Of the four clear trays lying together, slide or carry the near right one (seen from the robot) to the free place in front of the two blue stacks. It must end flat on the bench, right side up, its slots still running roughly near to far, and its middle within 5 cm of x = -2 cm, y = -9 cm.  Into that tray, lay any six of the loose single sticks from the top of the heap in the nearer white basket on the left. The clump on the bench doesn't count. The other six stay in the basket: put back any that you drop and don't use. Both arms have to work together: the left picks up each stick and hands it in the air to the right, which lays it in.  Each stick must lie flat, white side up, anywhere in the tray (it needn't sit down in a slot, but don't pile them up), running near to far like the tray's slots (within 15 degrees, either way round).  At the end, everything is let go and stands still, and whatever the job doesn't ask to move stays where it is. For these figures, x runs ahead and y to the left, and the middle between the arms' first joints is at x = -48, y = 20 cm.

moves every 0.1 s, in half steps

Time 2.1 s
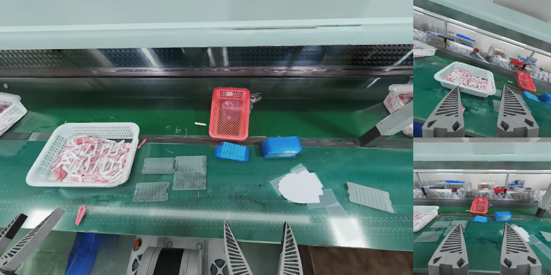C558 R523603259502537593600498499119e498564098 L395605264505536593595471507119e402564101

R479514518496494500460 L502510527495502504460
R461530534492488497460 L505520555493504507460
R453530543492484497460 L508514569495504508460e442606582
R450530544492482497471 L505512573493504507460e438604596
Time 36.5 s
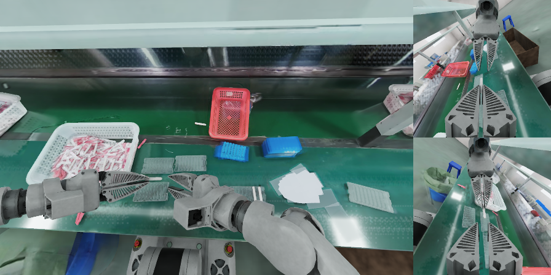C558 R466622287428556541506446584026e561586173 L450621288576555535500554416006e333556192

R450484515507490497500 L520488499506508502495
R459488512 L507488504
R477494506 L502494504
R491496503 L502494504
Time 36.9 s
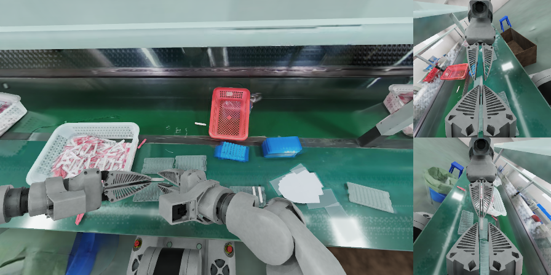C558 R460620289427556540503444583026e558587178 L452620288577555534498555417006e334556193

L502496504
L502496504
L502496504
L501496503
L501496503
L501496503
L501496503
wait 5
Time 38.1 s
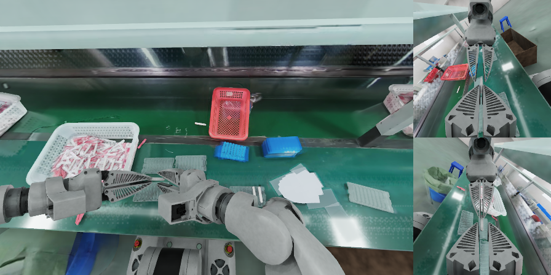C558 R459620289427556540503444583026e558587179 L452620288577554534498555417006e334557193

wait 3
R500502496
R500504493
R500504496
hold
R503500502500500500474
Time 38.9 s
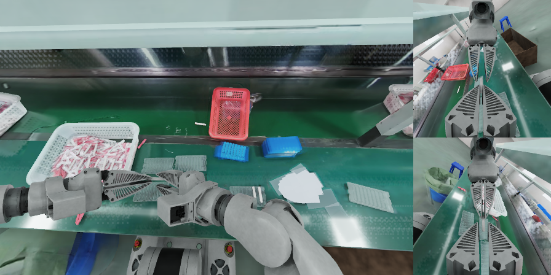C558 R459620288427556540503444583017e558587178 L452620288577554534498555417006e334557193

R503500502500500500474
R502500501500500500492
R503500499500500500495
R503500499500500500495
R502500501500500500495
L500500500500500500522
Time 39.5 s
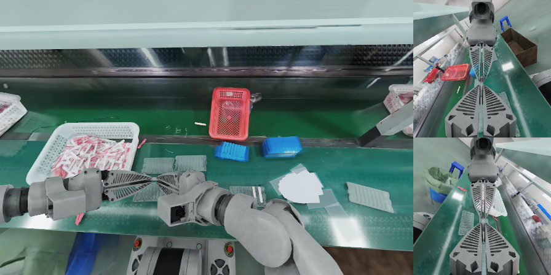C558 R459620288427556540503444583006e558587178 L452620288577554534498555417008e334556193

L499500502500500500522
R524500499499504502495 L473498504500496500517
R546502499498508503495 L451496506498492499500
R564508494493524507495 L431506508490476493500
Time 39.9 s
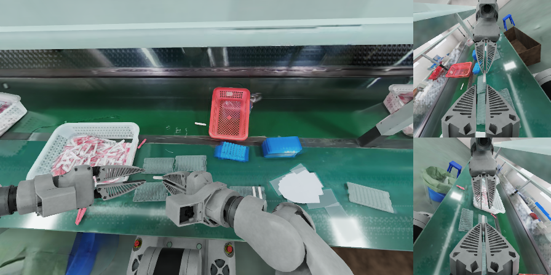C558 R465619289429555544508445583006e560586174 L445616292576552539504556417026e332554190

R573514490488536511495 L416510515486462489500
R572526480482540512495 L417526511482456488500e491504430
R571528479481540514495 L424532511480456487500e498530432
R566526479483540515495 L434530514479456484500
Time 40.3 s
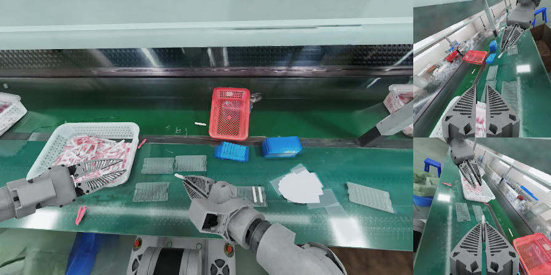C558 R481622289438553558536454581006e560586158 L428616299565550557535547419026e330553178

R563526479483540515495 L434524521481456485500
R560526481483540515495 L436516525484456485500
R562522485486542515495 L438514526484454485500
R564520486486542515495 L437512528484454485500
